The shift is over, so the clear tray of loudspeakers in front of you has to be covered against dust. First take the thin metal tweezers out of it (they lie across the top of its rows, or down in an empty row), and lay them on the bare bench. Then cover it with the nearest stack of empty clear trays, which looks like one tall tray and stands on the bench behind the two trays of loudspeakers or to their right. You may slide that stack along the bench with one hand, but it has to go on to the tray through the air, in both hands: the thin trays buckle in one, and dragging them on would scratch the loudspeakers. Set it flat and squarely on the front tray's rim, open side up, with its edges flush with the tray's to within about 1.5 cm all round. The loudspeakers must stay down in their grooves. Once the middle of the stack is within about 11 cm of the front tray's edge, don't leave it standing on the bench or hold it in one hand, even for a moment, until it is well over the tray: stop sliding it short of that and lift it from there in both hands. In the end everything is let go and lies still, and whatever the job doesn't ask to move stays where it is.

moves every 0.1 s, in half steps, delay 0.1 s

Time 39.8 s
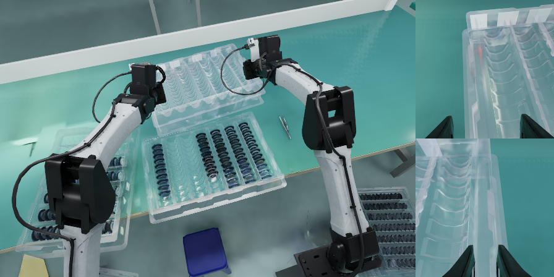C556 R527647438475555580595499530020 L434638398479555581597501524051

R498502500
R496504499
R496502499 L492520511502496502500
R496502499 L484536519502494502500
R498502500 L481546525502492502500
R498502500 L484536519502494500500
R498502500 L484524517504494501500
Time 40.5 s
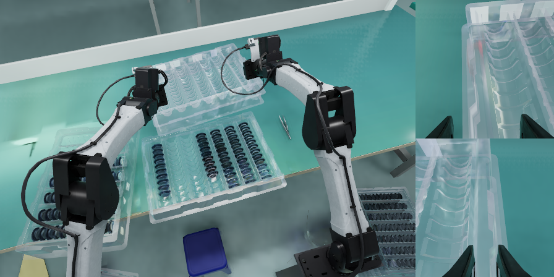C556 R527647438475555580595499530020 L433645400478556580597503525051

R498502500 L484508517508494500500
L482504519508492500500
L482508517506492499500
L481510514504492501500
L481512510504494501500
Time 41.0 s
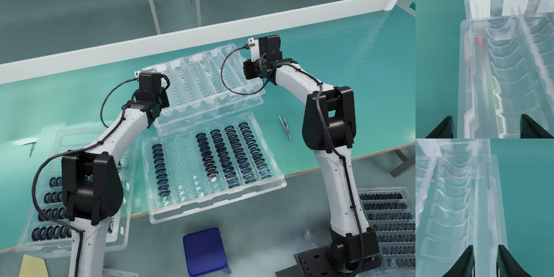C556 R527647438475555580595499530020 L433648402477554581596502526051

L481512510504494501500
L481512510504494501500
L484510509502494500500
L484510507
R498504500 L485510503
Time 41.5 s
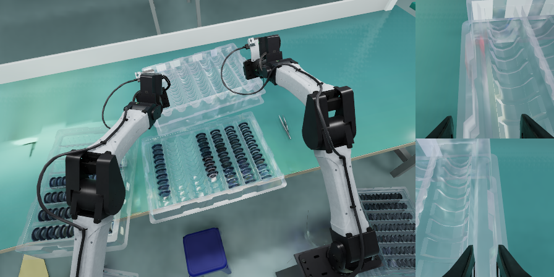C556 R527647438475555580595499530020 L432650404475552581596502528051

R498504500 L484510499
R498502500 L484510499
R498504500 L484510499
L486510499
L488510498
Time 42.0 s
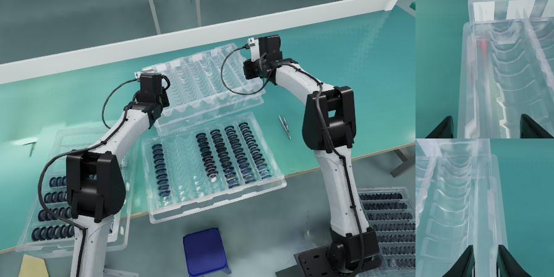C556 R527647438475555580595499530020 L432650405475552582596501529051

L492510498
L494508499
L496508497
L498508498
R498504498 L498508498
L498508498
L498508498
R498504498 L498508498
L498508498
R498504498 L498508498
L498506498
R498504498 L498506498
R500504498 L498506498
R500504498 L498506498
R498504498 L498504498
R500504498 L498504498
L498504498
R500504498 L498504498
R500504498 L500504498
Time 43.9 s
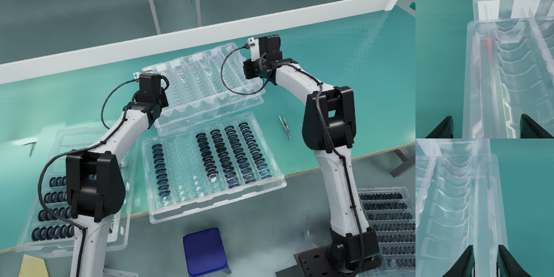C556 R527647438476554580595499530020 L431650405474552581595501530051

R500504498 L500504498
R500504498
R500504498
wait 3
L500502498500500500460
L500504498500500500460
L498502498500500502468
L498506498495502503481
L498506498495502503481
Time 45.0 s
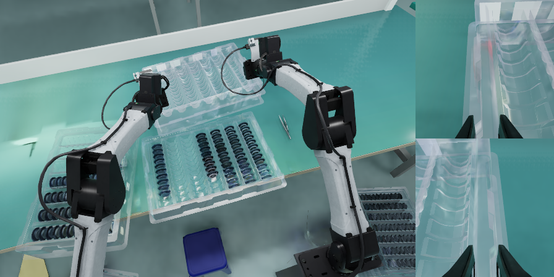C556 R527647438475554580596499530020 L431650405473551582595500531020

L498506498495502503481
R496474499506498501490 L498474498501502504490
R494446499512498502490 L498442498507502506490
R495422497516498503490 L498412498513502507490
R492394498522498505490 L500382498517502508490
R490366498527498506490 L498352498523502509490
R491368502527498506490 L500354500523502509490
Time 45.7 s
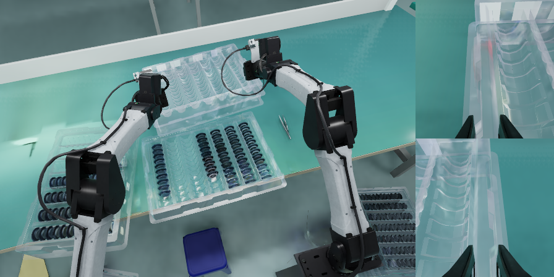C556 R527648437476555580596500529020 L431650405473552581595501531020

R491370504527498506490 L500356502523502509490
R488348508535498507490 L499332504530500510490
R488354508533498507490 L501338504529500510490
R490358510533498507490 L501342504529500510490
R490364510533496507490 L501348504529500510490
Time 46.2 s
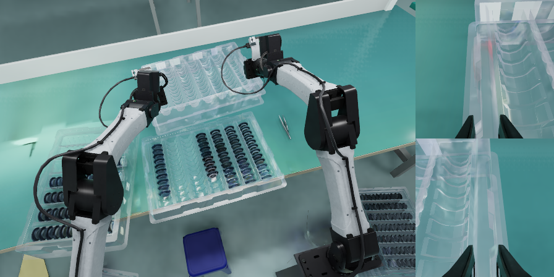C556 R527645436476555580596501528020 L430646404473551582595501530020

R490372510532496505490 L501356504527500510490
R488350510535496507490 L501328504530500510490
R488350510535496507490 L501328504530500510490
R488356510536496505490 L502338502530500510490
R486348509538496506490 L502328500533498509490
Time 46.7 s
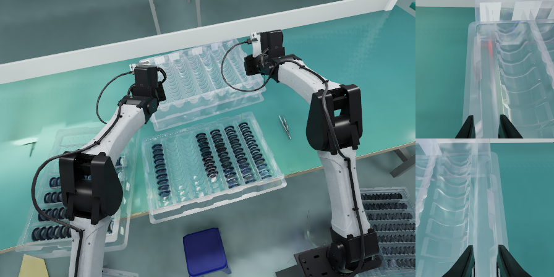C556 R527639436475552582596502528020 L430640405473549583596502530020

R485370511534496503490 L504352501529498508490
R487386512532496503490 L504370501527498508490
R487394514530494502490 L504382501525498505490
R489400514531494500490 L504386499525498505490
R487398514531494500490 L506386499525498505490
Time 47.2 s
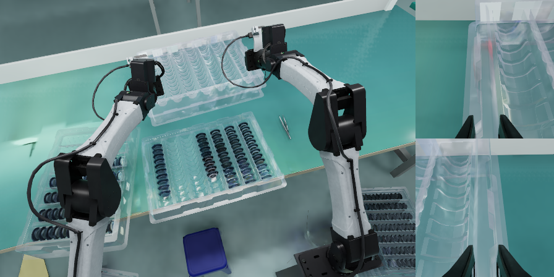C556 R527634436475550583596503527020 L430634405473546584596503529020

R487400514531494500490 L504386499525498505490
R489402512529496500490 L502392500526498503490
R493412513527496499490 L500406502522498503490
R496436511523498499490 L501430504518498502490
R498470512515498495490 L503464507513500499490
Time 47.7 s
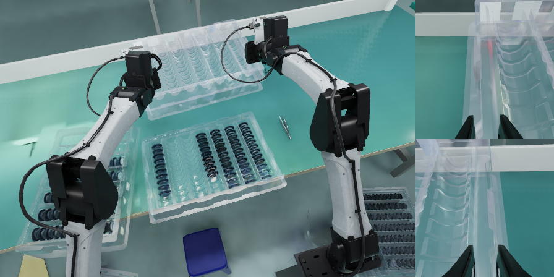C556 R526623436473542587596503528020 L429622404470539587595504531020

R498504510509498494490 L503498505
R500526510501498494490 L503518505
R498532508 L505522503
R498532508 L505522503
R498530508 L504520503
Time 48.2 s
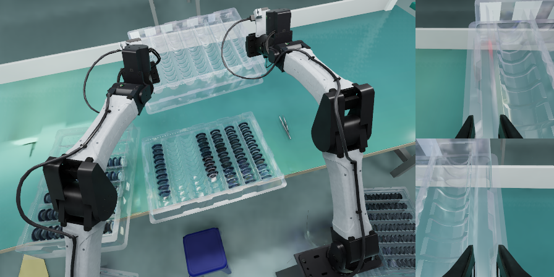C556 R526617437473537589596501529020 L429617405470535589595503531020

R499530506 L504518503
R497528505 L504514503
R495528505 L504510503
R495528505 L504508503
R497526505 L504506503
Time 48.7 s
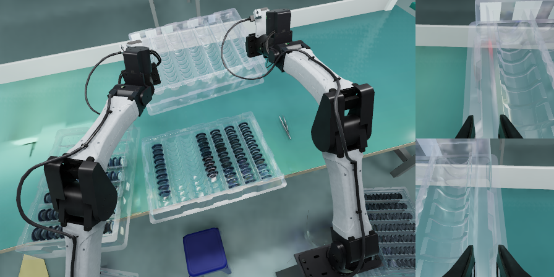C556 R526617437473537589596499529020 L430619405470535589595502531020

R497524505 L504506503
R499520504 L505504503
R500514502 L507504506
R502508502 L507502506
R502506500 L507500506
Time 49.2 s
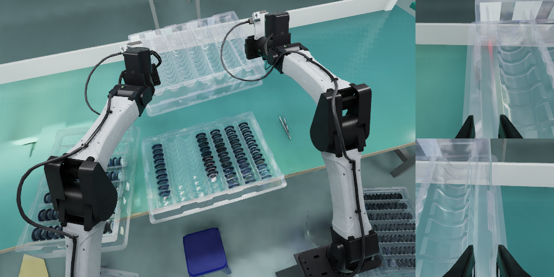C556 R526620437472537588595500530020 L429620404469536588595503532020

R502502500 L507498506
L507496506
L505494505
R500496500 L505492503
L505492503
R500496500 L504492503
R502496500 L504492503
R502496500 L502492502
L502492502
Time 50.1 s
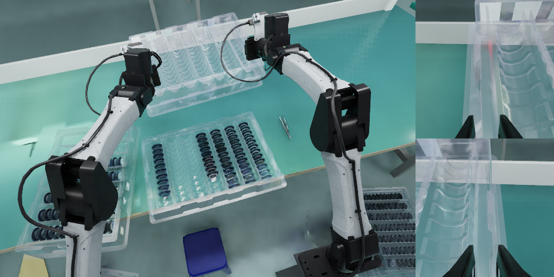C556 R526621438473538588596500530020 L429621405470536588595503532020

R500476492 L504470493
R501456484 L505450485
R503432466 L505426468
R506408450 L504404450
R510400433 L505396436502500498490
R513392419502502500490 L506388422502500498490
R514402415 L504398415
R509420416502502500490 L502418415502500498490
